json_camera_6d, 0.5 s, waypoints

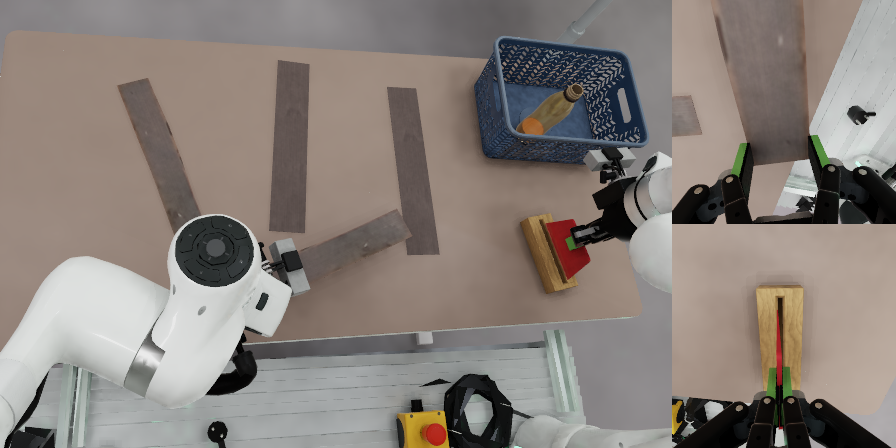R 434 32 901, -20 32 93, 95 -17 27, 4. L -180 128 756, -20 32 93, 44 87 -20, 57. Camera 857, 20 -31 -93
{"right": {"position": [0.434, 0.032, 0.901], "rotation": [-0.245, -0.931, 0.271, 0.949, -0.172, 0.265], "gripper": 0.004}, "left": {"position": [-0.180, 0.128, 0.756], "rotation": [0.873, -0.371, 0.317, 0.444, 0.873, -0.201], "gripper": 0.057}}

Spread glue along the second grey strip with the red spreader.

{"right": {"position": [0.429, 0.042, 0.932], "rotation": [-0.242, -0.934, 0.261, 0.949, -0.173, 0.262], "gripper": 0.030}, "left": {"position": [-0.246, 0.099, 0.736], "rotation": [0.537, -0.758, 0.370, 0.819, 0.574, -0.013], "gripper": 0.017}}
